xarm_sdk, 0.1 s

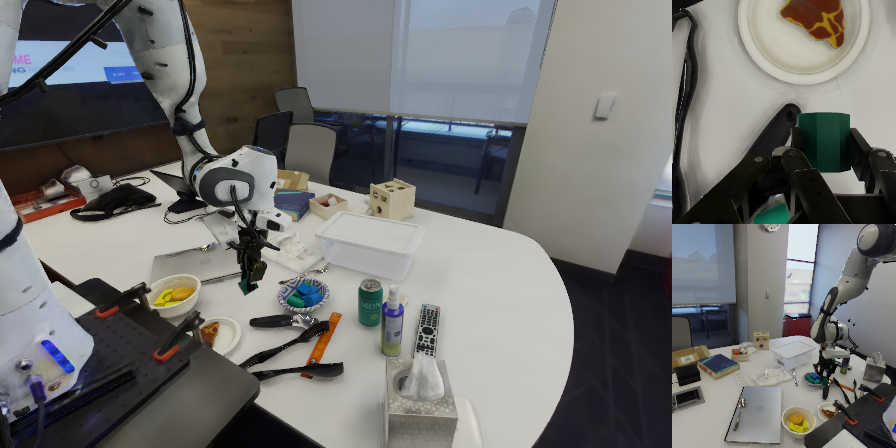R 392 -62 132, -20 11 -97, 40 92 3, 37. Camera -61 -624 649, 75 48 -46, 52 -85 -2
arm.set_servo_cartesian([391.6, -62.5, 131.5, 178.5, -13.2, 157.0])
arm.set_gripper_position(353)

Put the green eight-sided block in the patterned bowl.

arm.set_servo_cartesian([433.1, -75.6, 133.7, 180.2, -14.8, 165.5])
arm.set_gripper_position(5)
